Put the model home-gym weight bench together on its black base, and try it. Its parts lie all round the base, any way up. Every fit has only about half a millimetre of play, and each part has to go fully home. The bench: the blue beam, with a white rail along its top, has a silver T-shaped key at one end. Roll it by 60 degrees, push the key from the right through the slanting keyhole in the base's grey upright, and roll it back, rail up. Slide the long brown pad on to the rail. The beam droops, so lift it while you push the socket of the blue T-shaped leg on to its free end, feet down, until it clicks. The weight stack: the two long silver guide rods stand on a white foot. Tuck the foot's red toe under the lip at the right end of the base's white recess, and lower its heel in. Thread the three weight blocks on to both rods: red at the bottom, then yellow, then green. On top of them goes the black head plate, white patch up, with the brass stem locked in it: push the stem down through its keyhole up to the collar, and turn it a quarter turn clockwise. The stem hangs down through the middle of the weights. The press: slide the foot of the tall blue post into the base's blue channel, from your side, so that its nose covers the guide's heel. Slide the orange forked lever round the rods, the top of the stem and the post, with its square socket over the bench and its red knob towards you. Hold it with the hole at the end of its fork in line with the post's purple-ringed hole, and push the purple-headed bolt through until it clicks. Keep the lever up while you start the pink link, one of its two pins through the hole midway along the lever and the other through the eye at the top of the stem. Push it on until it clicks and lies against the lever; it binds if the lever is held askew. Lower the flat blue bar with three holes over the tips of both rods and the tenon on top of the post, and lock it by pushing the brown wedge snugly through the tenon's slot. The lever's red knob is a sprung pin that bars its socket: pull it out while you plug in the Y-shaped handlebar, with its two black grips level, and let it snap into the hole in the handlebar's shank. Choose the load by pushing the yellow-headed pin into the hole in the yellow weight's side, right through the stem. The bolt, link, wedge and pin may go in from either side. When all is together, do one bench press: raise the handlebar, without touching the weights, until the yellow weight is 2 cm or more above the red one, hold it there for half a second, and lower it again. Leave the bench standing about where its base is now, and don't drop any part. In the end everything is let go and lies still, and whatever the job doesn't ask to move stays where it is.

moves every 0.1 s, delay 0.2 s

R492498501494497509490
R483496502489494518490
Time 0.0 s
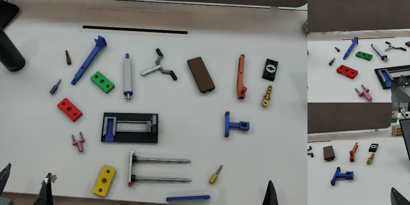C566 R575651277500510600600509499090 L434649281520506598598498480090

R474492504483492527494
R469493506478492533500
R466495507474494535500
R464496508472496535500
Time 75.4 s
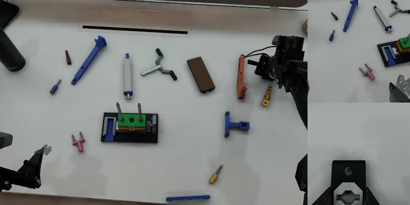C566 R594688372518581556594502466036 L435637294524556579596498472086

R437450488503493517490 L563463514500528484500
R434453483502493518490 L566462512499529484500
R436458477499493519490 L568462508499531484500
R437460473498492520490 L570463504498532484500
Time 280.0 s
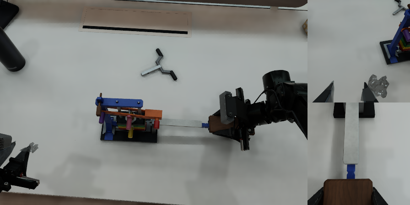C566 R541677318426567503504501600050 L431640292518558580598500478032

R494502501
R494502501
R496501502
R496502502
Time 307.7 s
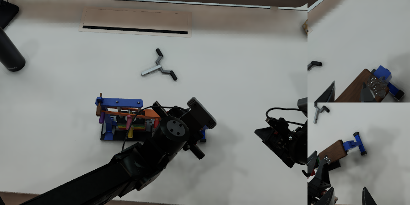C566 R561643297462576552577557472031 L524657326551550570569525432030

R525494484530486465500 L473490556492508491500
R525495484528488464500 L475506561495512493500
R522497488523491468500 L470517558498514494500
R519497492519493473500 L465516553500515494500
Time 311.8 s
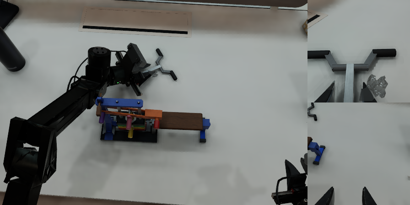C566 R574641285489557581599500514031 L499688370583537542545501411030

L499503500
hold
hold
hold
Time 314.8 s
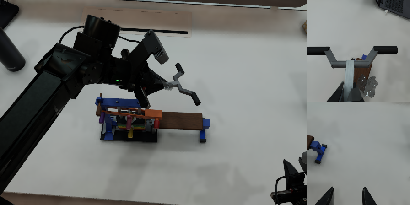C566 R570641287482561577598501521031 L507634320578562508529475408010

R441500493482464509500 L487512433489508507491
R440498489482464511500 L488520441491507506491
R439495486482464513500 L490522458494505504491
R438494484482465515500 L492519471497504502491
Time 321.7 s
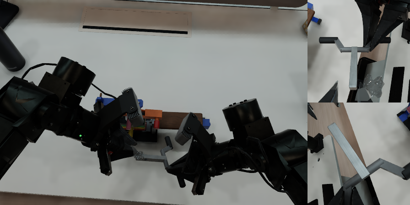C566 R509645280419557492532556577010 L492634288570570487522462410023

hold
hold
hold
R505508513505502496492
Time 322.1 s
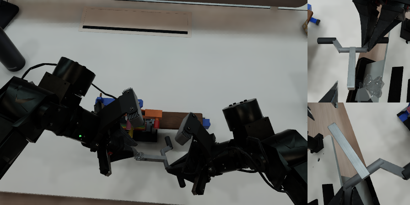C566 R509645280419557492532556577010 L492634288570570487521462410023

R510516524510504493492
R520528542518507487492
R527535553523509483492
R532537558524510479492
R533534558523510478492
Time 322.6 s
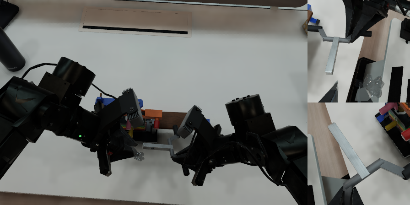C566 R515653293428568509545537581010 L492634288570570487521462410023

R522525547519508481492
R511517537515506485492
R503508520509503492492 L497506502502494506500
R501501510505501497492 L493511504504487511500
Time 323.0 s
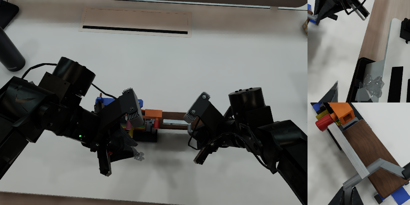C566 R525664310448580531559506581010 L492634288570570487521462410023

R500499504503500499492 L493529507509475514505
R500499503 L496545509513466513505
R500499503 L498547511515460506500
R500499503 L497540515517457499500
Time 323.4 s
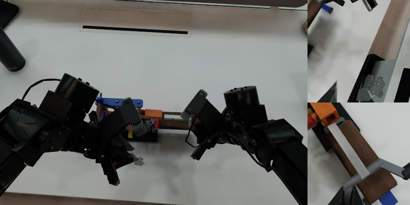C566 R525665312450580534560503580010 L491646286559581507546474415027

L499525519517456489500
L502515523518457483500
L504503525517459477500
L505495525515461473500
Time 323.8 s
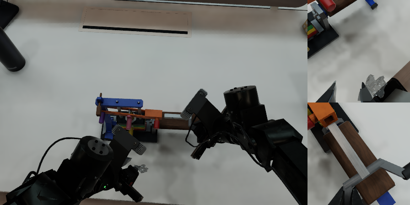C566 R525664312451580535560501580010 L490662288548573548580484443027

L507487525514464469500
L508485523513466467500
L509483521511468464500
L509482519511469462500
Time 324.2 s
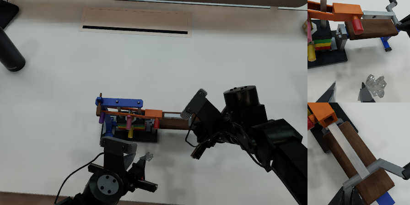C566 R525664312451580535560501580010 L494662294542550576589462475027

L510483517510472460500
L510486514509474459500
L507489511509475458500
L504492508508476457500
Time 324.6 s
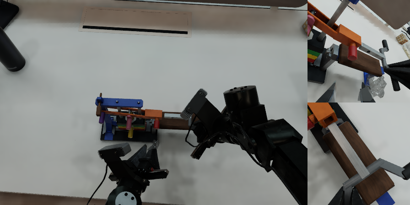C566 R525664312451580535560501580010 L501660300531525592569427497027

L499498505507478457500
L496501504507480457500
L493503509506484464500
L492502515505487471500
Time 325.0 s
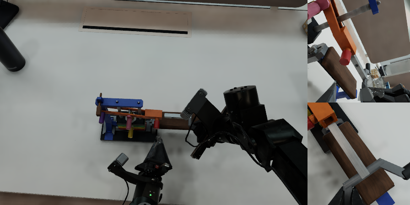C566 R525664312451580536560501580010 L504661302515507599526404503027

L492499511503492483500
L492498504502495492500
L494498500501497496500
L495499500500497498500
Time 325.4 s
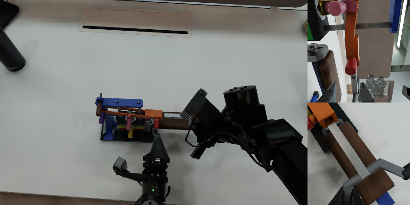C566 R525664312451580536560501580010 L503662306507501600503400501027

L495499500500498498500
L495499500
L496498500
L497498500
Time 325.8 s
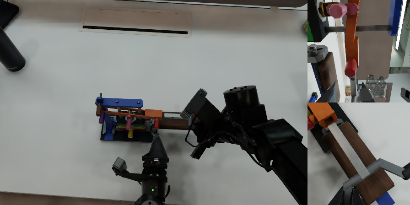C566 R525664312451580536560501580010 L503662306506501600502400501027

L498498500
hold
hold
hold
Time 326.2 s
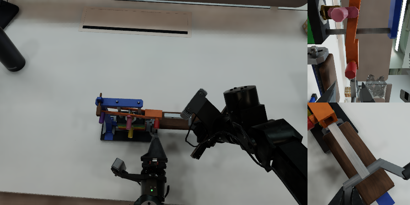C566 R525664312451580536560501580010 L502662306505501600501400501027

hold
L501500508501500500500
L501500514502500500500
L502502515
L503504512501502502500
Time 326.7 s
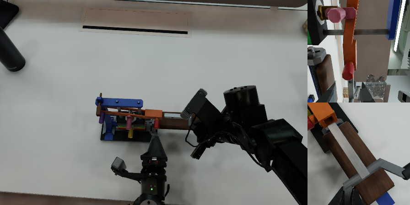C566 R525664312451580536560501580010 L502661308504499600499400499027

L504503507501502502500
L503502506
L503502507
L503503508
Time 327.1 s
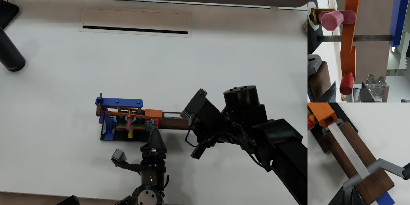C566 R525664312451580536560501580009 L502661312505498600500400498027

L502504508
L503504507
L503504504
L503505502
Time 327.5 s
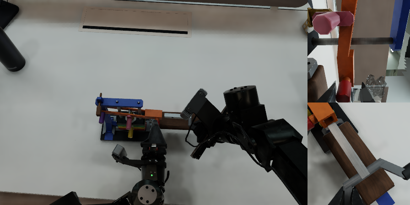C566 R525664312451580536560501580009 L502661315504498600499400498027

L503505501
L502504500
L502504500
L502504500
L502503500
L501502500
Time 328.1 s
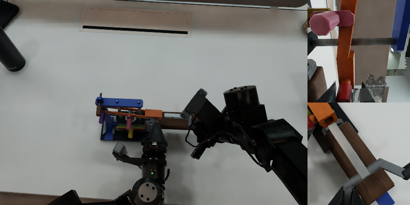C566 R525664312451580536560501580009 L502662315505498600500400498027

hold
hold
hold
L500500500500500500473
L500500500500500500473
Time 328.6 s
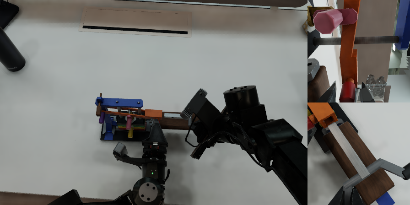C566 R525664312451580536560501580009 L503662315505498600501400498027

L500500500500500500486
L500500500500500500487
L500500500500500500487
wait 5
L500500498
L500500496
L500500494
L499500493
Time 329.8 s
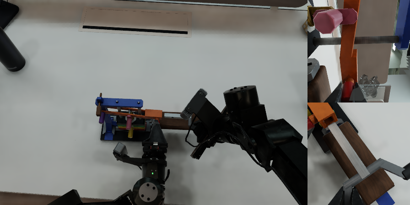C566 R525664312451580536560501580009 L503662315506498600501400498014

L499500495
L499500497
L499500498
L499500498
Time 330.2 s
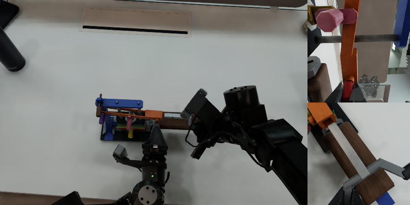C566 R525664312451580536560501580009 L503662313506498600501400498014

L499500498
L499500498
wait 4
R498500498501501501492
R496499496
R495499496501501501492
R496498498
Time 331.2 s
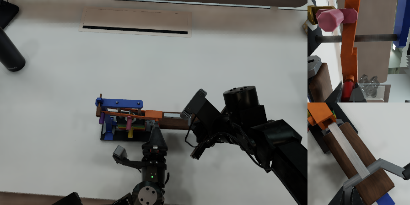C566 R524665312451579536560500580009 L503662313506498600502400498014

R498499500
R500499500
hold
hold
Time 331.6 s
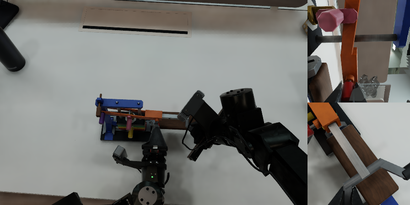C566 R523664312451579537560500580009 L503662313506498600502400498014

R500498499
R500498499
R500498500
hold
R497499500
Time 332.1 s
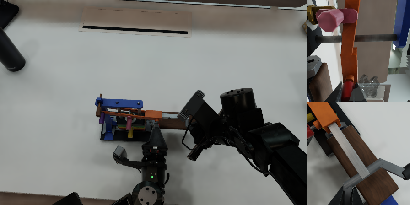C566 R523664312451579537560500580009 L503662313506498600501400498014

R493499500
R493499500
R492499500
R491499501
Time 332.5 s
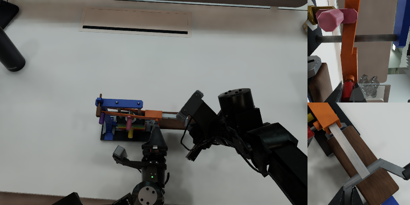C566 R522664312452579538561499579009 L503662313506498600501400498014

R490499501
R490499501
R490499501
R490499501
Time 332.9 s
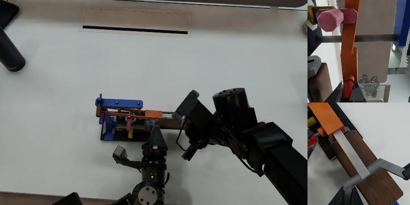C566 R520664312452579537561500579009 L503662313506498600501400498014

R490499501
R490499501
R492499501
R492500501
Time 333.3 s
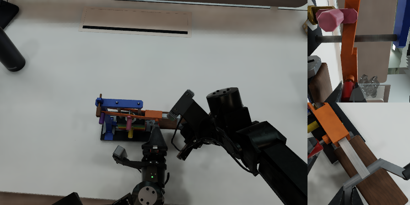C566 R517664312452579537561500579009 L503662313506498600501400498014

R491500501
R493499501
R496500500
R497500500
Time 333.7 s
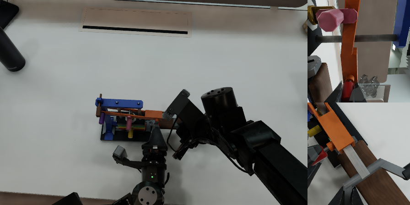C566 R515664312451579538561500579009 L502662313506498600501400498014

R497499500
R497500500
R498500500
R498500500
R498499500
R498499500
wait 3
L501500503
L501500506
L501500505
L501500503
hold
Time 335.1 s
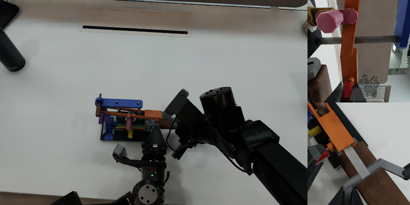C566 R515664312451579537561500579009 L502662314505499600502400499014

hold
hold
hold
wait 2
L501500499
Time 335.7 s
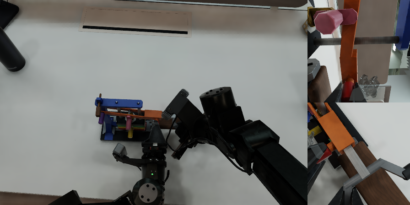C566 R515664312451579537561500579009 L502662315505498600501400498014

L500500499
L500500499500500500514
L500500499500500500514
L500500499500500500511
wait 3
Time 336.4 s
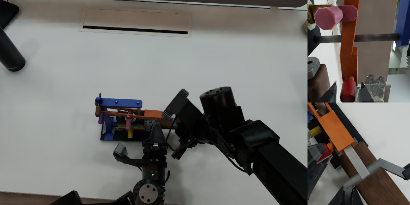C566 R515664312451579537561500580009 L503662314506498600501400498026

hold
L498500492
L498500486
L499498484
L500495490
L499496492
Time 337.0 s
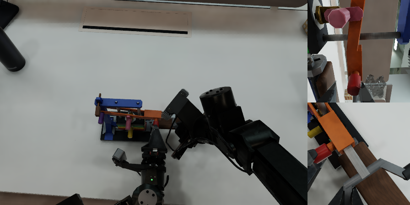C566 R515664312451579537561500580009 L502663310506499600502400499026

L499497492
L499497492
L499496492
L499496492
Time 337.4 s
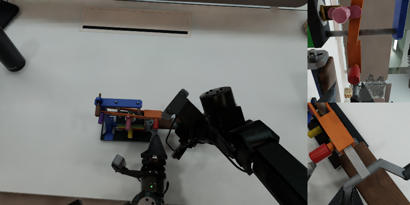C566 R515664312451579537561500580009 L502663307506499600502400499026

L499497492
L499497494
L500497497
L500496499
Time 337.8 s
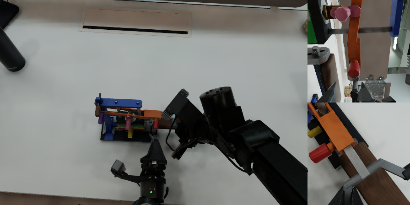C566 R515664312451579537561500580009 L502663304506499600502400499026

L500497500
L500497500
L500497500
L500497500
hold
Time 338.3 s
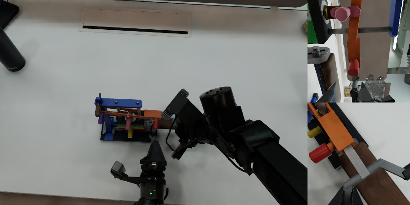C566 R515664312451579537561500580009 L502663304505499600502400498026

hold
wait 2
L497492490499500501500
L495483481
L484472469500500502500
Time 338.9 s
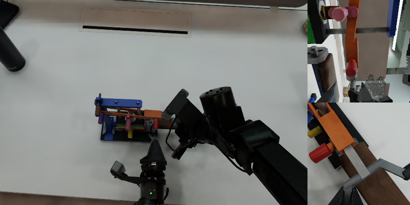C566 R515664312451579537561500580009 L501661303505499600502400499026

L474468463500499503500
L461467462499499504500
L454469464499500506500
L461467496499500513500
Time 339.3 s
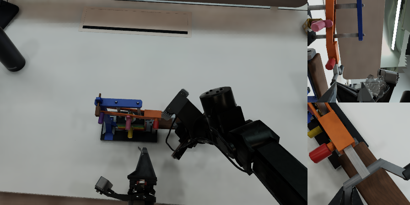C566 R515664312451579537561500580009 L492648290506498600503400498026

L473464526499500519500
L485468550498502524500
L493474558496504525500
L482484555493506532500
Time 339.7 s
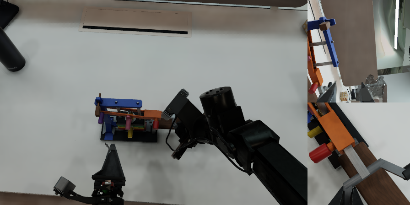C566 R515664312451579537561500580009 L479632296504498600519402498026

L468489548491507539500
L457499531488508543500
L455506518486509543500
L452513501484511542500
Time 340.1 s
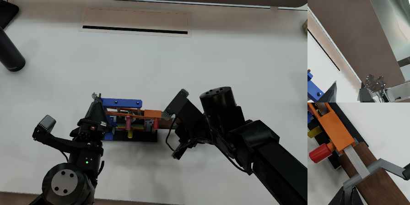C566 R515664312451579537561500580009 L466625315507509599558419504026

L451517491483513542500
L452523475483517540500
L454527465482519539500
L463529456482521534500
